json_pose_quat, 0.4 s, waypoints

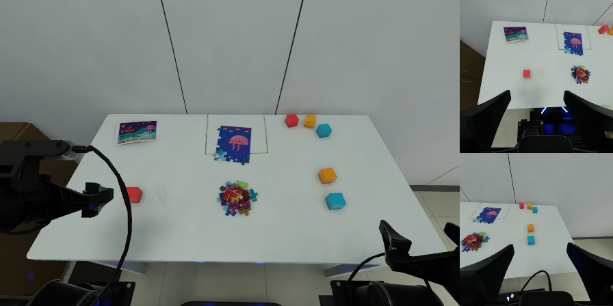R 106 -334 251, 84 -16 -51, -10 -99 13, 100. L 173 288 269, 54 -7 -84, -5 -100 5, 100. Camera 9 0 617, 60 1 -80, 0 -100 -1
{"right": {"position": [0.106, -0.334, 0.251], "rotation": [0.083, 0.870, -0.011, 0.487], "gripper": 0.100}, "left": {"position": [0.173, 0.288, 0.269], "rotation": [0.031, 0.958, -0.016, 0.283], "gripper": 0.100}}

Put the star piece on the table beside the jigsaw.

{"left": {"position": [0.275, 0.172, 0.241], "rotation": [0.049, 0.983, -0.094, 0.152]}}
